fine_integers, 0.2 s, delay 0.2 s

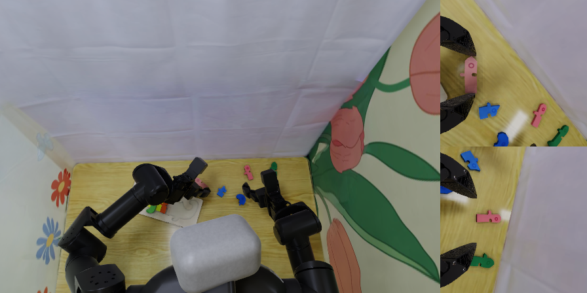R 408 -178 64, 65 17 -74, 26 -97 0, 80. L 410 43 39, 34 -35 -88, -70 -71 1, 66. Camera 75 -6 1280, 37 -3 -93, -3 -100 1
40828,-17808,6361,-28223,-3732,-10901,7971,41031,4312,3944,26493,-10886,6747,6648

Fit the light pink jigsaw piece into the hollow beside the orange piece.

40831,-17805,6365,-28223,-3732,-10901,7960,38936,7515,4022,24340,-14310,6301,5584
